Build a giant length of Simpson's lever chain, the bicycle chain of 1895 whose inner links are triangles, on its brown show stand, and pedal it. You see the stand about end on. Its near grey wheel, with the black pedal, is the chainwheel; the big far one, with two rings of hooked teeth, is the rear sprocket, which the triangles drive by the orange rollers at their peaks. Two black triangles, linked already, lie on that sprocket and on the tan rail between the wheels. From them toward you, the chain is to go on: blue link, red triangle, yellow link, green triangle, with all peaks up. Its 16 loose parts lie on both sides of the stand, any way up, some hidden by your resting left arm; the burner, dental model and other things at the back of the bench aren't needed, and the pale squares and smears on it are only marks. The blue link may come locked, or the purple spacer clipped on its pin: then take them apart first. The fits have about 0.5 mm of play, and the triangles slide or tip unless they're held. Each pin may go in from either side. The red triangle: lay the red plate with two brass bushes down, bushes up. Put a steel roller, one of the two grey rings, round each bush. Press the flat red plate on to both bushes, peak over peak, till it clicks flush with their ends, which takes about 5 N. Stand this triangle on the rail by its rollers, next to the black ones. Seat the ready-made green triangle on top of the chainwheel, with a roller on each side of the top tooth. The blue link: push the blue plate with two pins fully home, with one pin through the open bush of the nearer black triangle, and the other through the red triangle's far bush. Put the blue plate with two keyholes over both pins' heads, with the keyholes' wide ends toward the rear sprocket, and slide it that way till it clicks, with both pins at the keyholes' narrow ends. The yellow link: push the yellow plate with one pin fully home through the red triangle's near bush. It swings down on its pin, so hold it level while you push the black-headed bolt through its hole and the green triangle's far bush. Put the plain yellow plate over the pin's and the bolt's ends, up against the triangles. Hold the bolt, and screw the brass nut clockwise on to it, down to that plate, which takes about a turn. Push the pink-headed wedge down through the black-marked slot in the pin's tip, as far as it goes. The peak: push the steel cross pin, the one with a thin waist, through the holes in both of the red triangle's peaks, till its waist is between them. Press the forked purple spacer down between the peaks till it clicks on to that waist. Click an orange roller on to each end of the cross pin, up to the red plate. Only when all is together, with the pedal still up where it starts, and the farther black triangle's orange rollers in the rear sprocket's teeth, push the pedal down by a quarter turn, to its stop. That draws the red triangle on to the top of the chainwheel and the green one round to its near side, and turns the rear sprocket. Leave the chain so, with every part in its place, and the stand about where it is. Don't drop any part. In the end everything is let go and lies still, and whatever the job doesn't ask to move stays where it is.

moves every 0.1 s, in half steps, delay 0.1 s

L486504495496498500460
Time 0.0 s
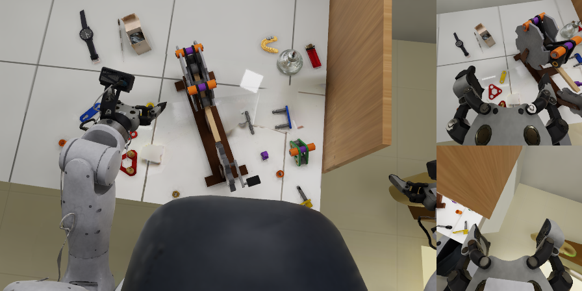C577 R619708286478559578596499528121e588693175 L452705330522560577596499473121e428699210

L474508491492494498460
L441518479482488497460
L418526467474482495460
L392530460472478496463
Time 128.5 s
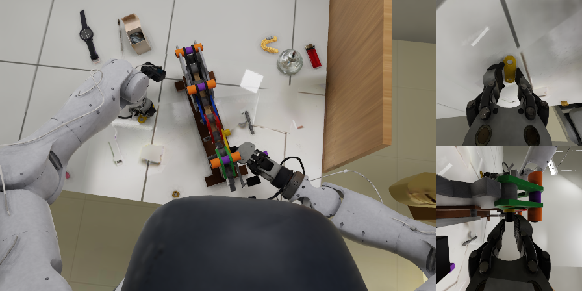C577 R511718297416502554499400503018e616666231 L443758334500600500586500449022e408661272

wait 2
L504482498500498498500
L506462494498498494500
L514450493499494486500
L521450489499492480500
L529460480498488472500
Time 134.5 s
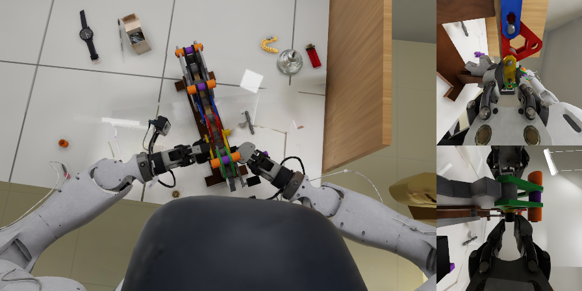C577 R511718297416502554499400503018e616666231 L495718298595500530500400502021e389678229

L504498502
L508498502
L510500503502500500500
L510500503
L510498505502500498500
L510498503
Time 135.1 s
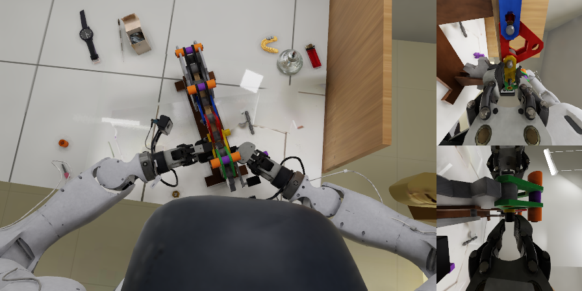C577 R511718297416502554499400503018e616666231 L497718299596500530499400501021e390679230

L506500502
L504500500
hold
hold
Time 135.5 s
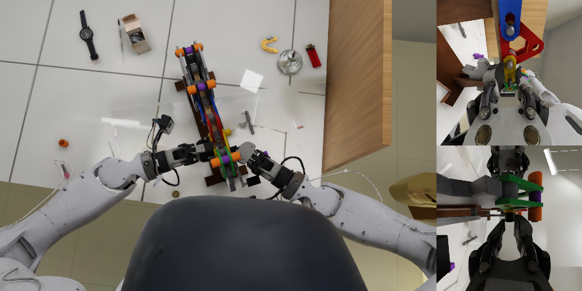C577 R511718298416503554499400503018e616666231 L497718299595499530499400500021e390679230

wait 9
L502498500502500500514
L502498500502500500512
L502498500500500500508
hold
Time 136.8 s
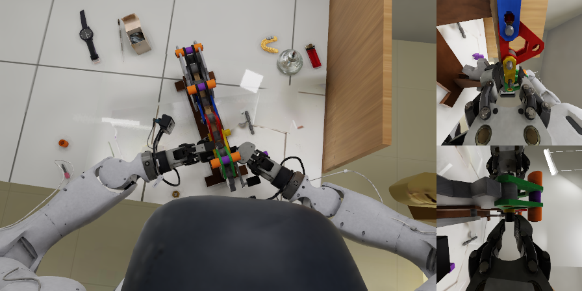C577 R511718297416502554499400503018e616666231 L498718299596499530499400500032e390679230

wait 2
L482500495
L466500490
L457504488
L457504486
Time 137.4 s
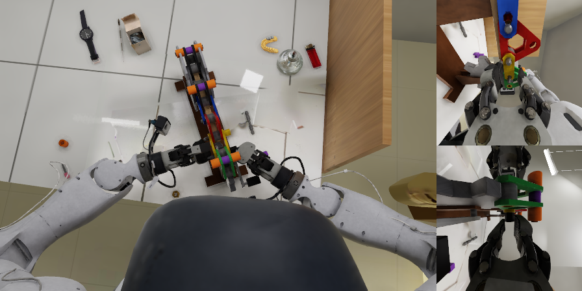C577 R511718297416502554499400503018e616666231 L493718297596499530499400500032e388677229

L472502490
L490502497
hold
hold
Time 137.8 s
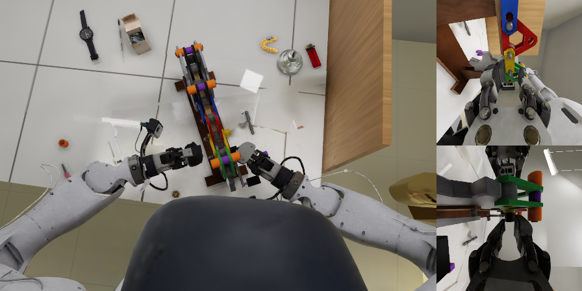C577 R511718297416502554499400503018e616666231 L490718296596499530499400500032e385675228

hold
L494506494504506506500
L491512489509512515500
L483526481516522529500
L480532471522532539500
L476534469524534543500
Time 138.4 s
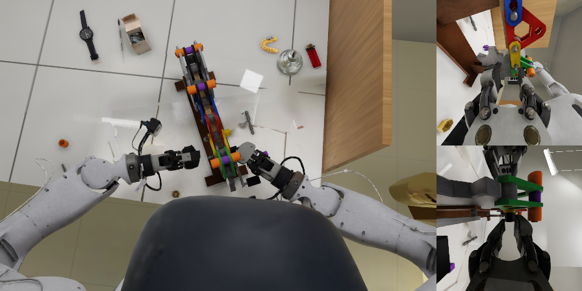C577 R511718297416502554499400503018e616666231 L487723292598515515517402488032e383671230

L474534470526536543500
L474534468526536543500
L476532471526536541500
L476532469524536541500
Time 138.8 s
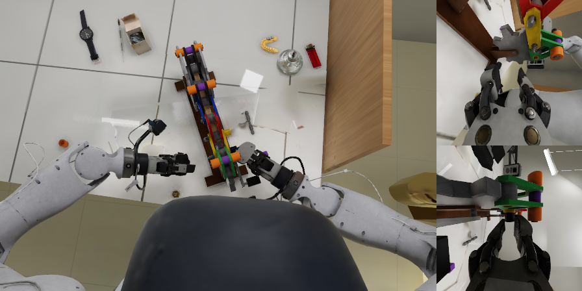C577 R511718297416502554499400503018e616666231 L481731285590544496540416464032e380665235

L476534469524536543500
L476532469526536543500
L478530469524536541500
L478530471524536541500e507506512
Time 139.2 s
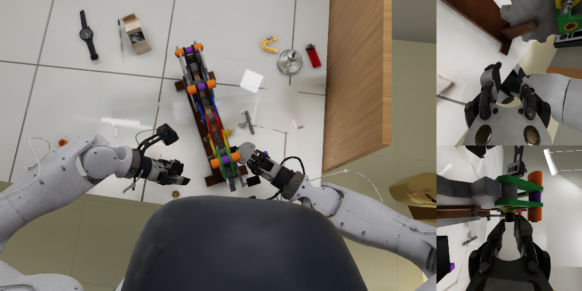C577 R511718297416502554499400503018e616666231 L476739279568572485551439439032e380663238

L480530471524538541500e513512513
L486526471524538541500
L485524473524536541500
L489518475524536539500
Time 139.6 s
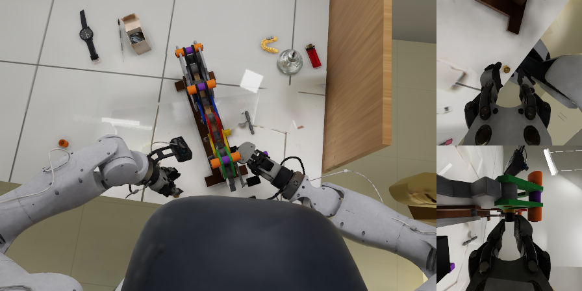C577 R511718297416502554499400503018e616666231 L470745273537592486547468418032e383665242

L491516479524538539500
L499508486522536537500
L505502490520532535500
L506498494515522525500
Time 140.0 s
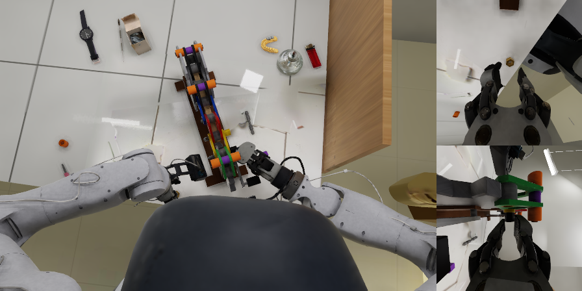C577 R511718297416502554499400503018e616666231 L467748271506600496531494405032e389669248

L506498496509516515500e524492539
L502500500504508506500e510484529
hold
hold
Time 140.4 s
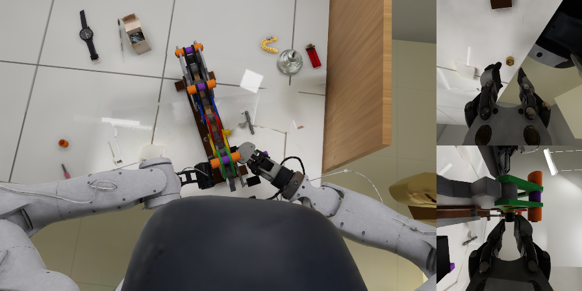C577 R511718297416502554499400503018e616666231 L468747270500600499524500403032e393669253

hold
hold
L500514500
L500528500
L500536498
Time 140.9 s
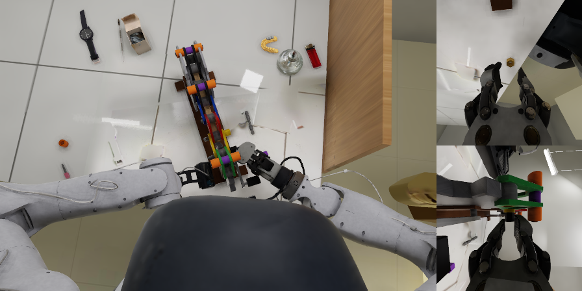C577 R511718297416502554499400503018e616666231 L468750271500600500524500403032e394669254

L500538496e509498515
L500532498e509492519
L496524502
L498514502
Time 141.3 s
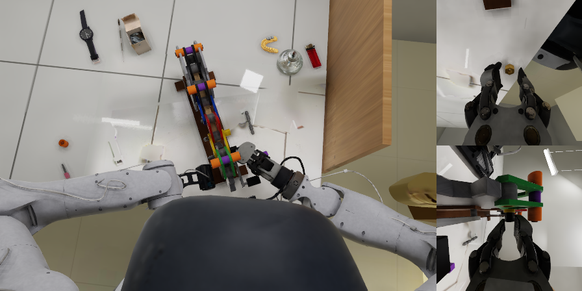C577 R511718297416502554499400503018e616666231 L468756270500600499524499403032e395669255

L500510500
L500506498
Le501494510
L500502500500500500494e501492510
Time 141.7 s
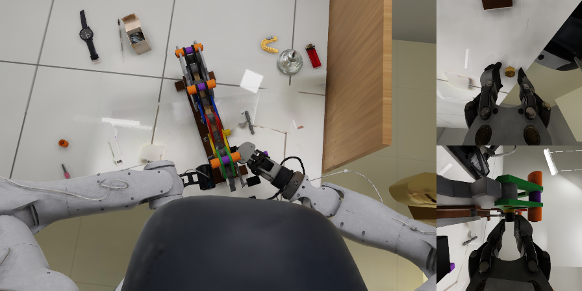C577 R511718297416502554499400503018e616666231 L469757270500600499524499403032e396669255

L498500502502500502494
L498500502500500502488
L500500500500500500488
L500500500500500500488
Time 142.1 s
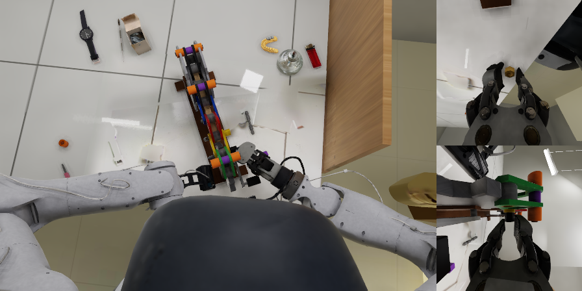C577 R511718297416502554499400503018e616666231 L468757270499600499524499403020e396669256

L500500500500500500489
L498500500500500500494
L498500500500500500494
L498500500500500500494
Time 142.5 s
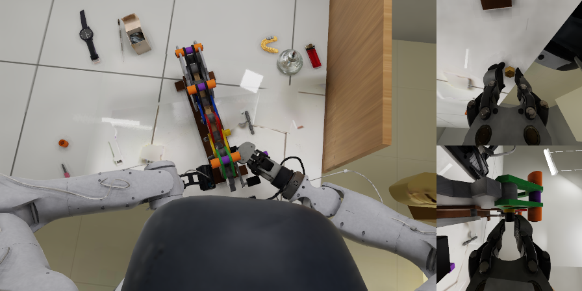C577 R511718297416502554499400503018e616666231 L468757270499600499524500403020e395668256

L500500500500500500504
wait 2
L500482500500500496500
L498466500502500494500
L498460502505498486500
L498464500503496480500
